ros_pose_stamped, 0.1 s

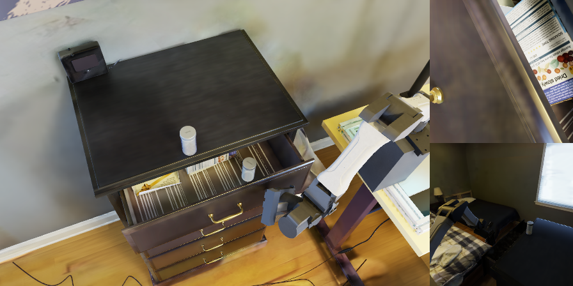R 469 5 -87, 42 -78 -47, -41 -63 66, 0. Camera 795 404 889, -20 -53 -83, -93 35 0
pose: {position: {x: 0.4692, y: 0.0047, z: -0.0865}, orientation: {x: 0.852, y: -0.097, z: 0.295, w: 0.421}}
gripper: {position: 0.0000}

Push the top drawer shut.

pose: {position: {x: 0.4750, y: -0.0375, z: -0.0707}, orientation: {x: 0.841, y: -0.148, z: 0.293, w: 0.431}}
